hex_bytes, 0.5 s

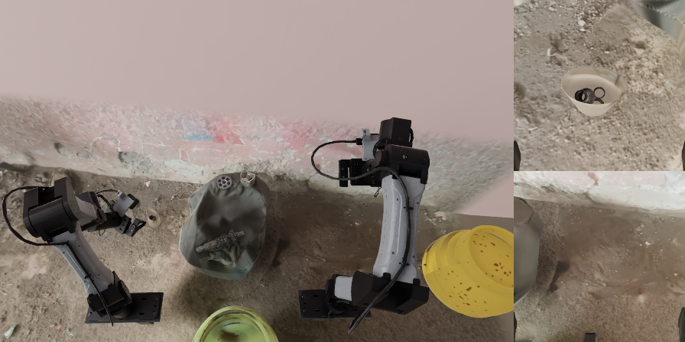R 292 678 425, -2 90 43, 100 1 2, 98. L -439 1066 472, 36 80 48, 82 -3 -57, 98. Camera 1232, 2 84 54, 100 -3 0

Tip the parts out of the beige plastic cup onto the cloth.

8008008008008008000007037E694578A836877000
